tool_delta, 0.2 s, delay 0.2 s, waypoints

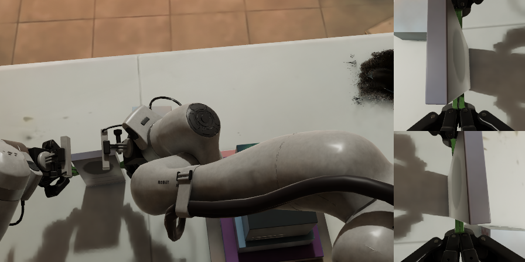R -169 1013 397, -53 84 8, -14 -18 97, 0. L -287 1016 382, 48 85 23, 15 18 -97, 4. Camera 1104, 0 90 43, 100 0 0

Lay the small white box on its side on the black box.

R509500506500501500500 L510502504499501500499
